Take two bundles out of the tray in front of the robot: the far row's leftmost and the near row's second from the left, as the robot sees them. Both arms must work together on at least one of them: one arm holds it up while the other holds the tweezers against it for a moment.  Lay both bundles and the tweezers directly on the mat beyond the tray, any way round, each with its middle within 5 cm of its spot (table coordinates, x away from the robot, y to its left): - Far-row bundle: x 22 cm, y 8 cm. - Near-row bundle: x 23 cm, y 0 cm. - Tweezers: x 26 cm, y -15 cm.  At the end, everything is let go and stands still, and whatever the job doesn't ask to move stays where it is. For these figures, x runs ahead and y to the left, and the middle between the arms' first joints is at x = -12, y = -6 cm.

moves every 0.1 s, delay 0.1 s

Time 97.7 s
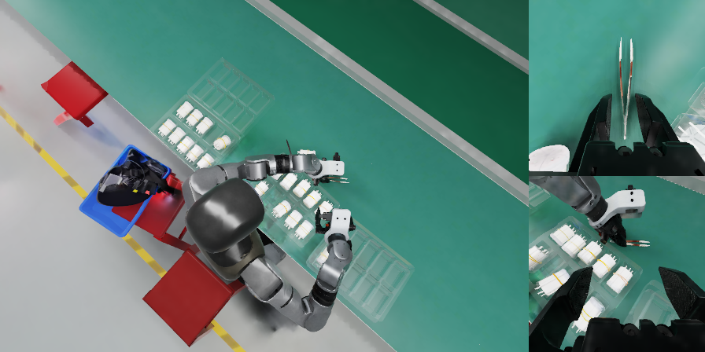C576 R547718276507561579599501490076e526701206 L555746309556583493491498400026e488699306

R501514490494503504500 L501460490501507495500
R501514491494503504500 L490456492500513493507
R501514491494503504500 L477460493499518493507
R501513491495503504500 L459475495499524493516
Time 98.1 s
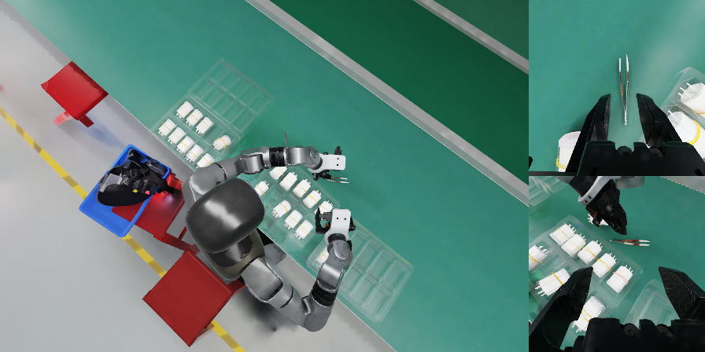C576 R547718276507562579599501490076e526701206 L551733312561579490484500401033e481699314

R500514490495503504500 L448489492498528494513
R500514490495503504500 L442496492497530495520
R501513491495502504500 L444495490496532494514
R501512492495502504500 L444495492496531493519
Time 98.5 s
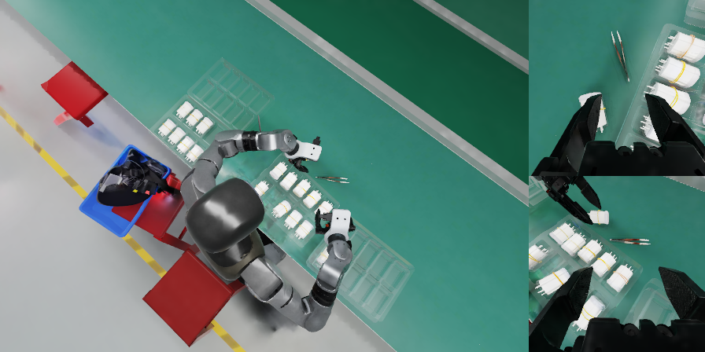C576 R547719275507562578599502490076e526701206 L530731316558576471457499410057e461699325

R501513491495503504500 L443496495496530493513
R501514491494503504500 L452498495497525494512
R501514491494503504500 L461499496498519494506
R500514491494503504500 L477501495498511495500e480503495
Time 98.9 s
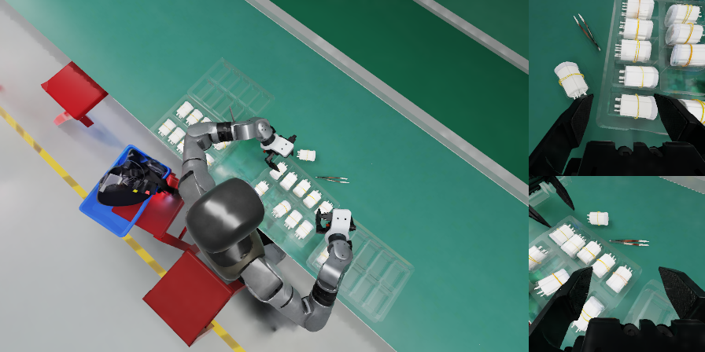C576 R547718276507561579599501490076e527701206 L512732317551573455436498423073e445696328

R500515490494502504500 L487503497499505497500e487505495
R499514491495502504500 L497500498499502497500
R499514491495502504500 L499500498
R500514491495503504500 L500500498
